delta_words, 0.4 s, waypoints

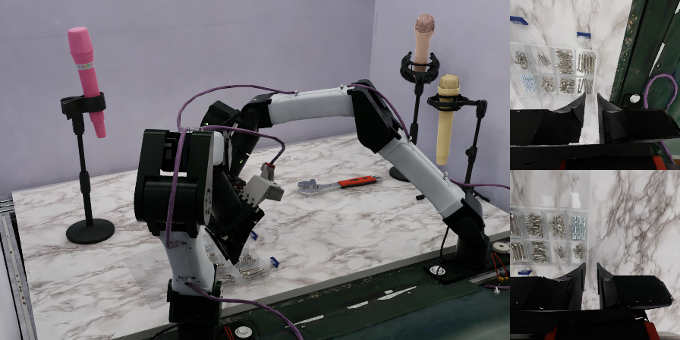R -82 605 1195, -49 82 -28, -50 -1 86, 21. L -43 597 994, 39 89 23, 52 0 -86, 22. Camera 671, 0 39 92, 100 0 0

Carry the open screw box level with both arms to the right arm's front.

R left 4 down 9 near 3 tipnear 1 cw 1 close 1 L right 1 down 10 near 4 tipnear 1 cw 1 tipleft 1 close 1
